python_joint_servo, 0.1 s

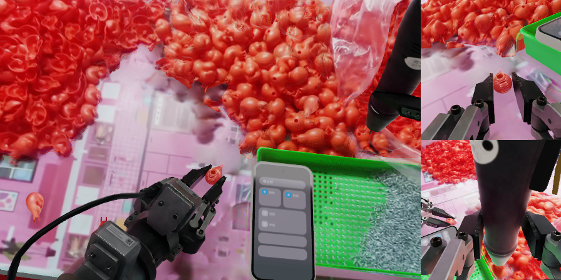R joints 6 35 -32 76 55 -21 -54, 635 -147 194, 38 81 -45, 91 -42 1, 37. L joints 24 -46 38 -107 -61 15 -29, 574 14 13, 79 -45 -43, -49 -87 0, 19. Camera 291 49 704, 43 -3 -90, 13 -99 10
right.servo_j([0.101, 0.604, -0.564, 1.322, 0.956, -0.363, -0.935])
right.gripper.move(0.037)
left.servo_j([0.423, -0.810, 0.662, -1.873, -1.066, 0.259, -0.499])
left.gripper.move(0.019)

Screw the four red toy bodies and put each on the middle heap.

right.gripper.move(0.000)
left.servo_j([0.422, -0.812, 0.661, -1.874, -1.067, 0.259, -0.500])
left.gripper.move(0.000)
